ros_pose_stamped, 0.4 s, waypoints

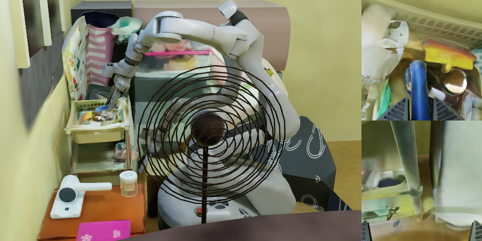R 437 -218 -297, 51 2 -86, 0 -100 -2, 119. L 560 26 124, 45 -11 -89, 24 -94 24, 27. Base. Camera 306 1912 742, -4 -94 -34, -100 4 0
right_pose: {position: {x: 0.4371, y: -0.2176, z: -0.2969}, orientation: {x: -0.965, y: 0.004, z: -0.263, w: 0.009}}
right_gripper: {position: 0.1192}
left_pose: {position: {x: 0.5596, y: 0.0259, z: 0.1242}, orientation: {x: 0.961, y: 0.145, z: 0.218, w: 0.091}}
left_gripper: {position: 0.0267}
base: {forward: 0.0000, left: 0.0000, turn_left: 0.000}

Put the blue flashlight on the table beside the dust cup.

right_pose: {position: {x: 0.4370, y: -0.2177, z: -0.2970}, orientation: {x: -0.965, y: 0.004, z: -0.263, w: 0.009}}
left_pose: {position: {x: 0.6317, y: 0.0793, z: 0.1496}, orientation: {x: 0.945, y: 0.088, z: 0.287, w: 0.127}}
left_gripper: {position: 0.0216}
base: {forward: -0.0001, left: 0.0000, turn_left: -0.001}
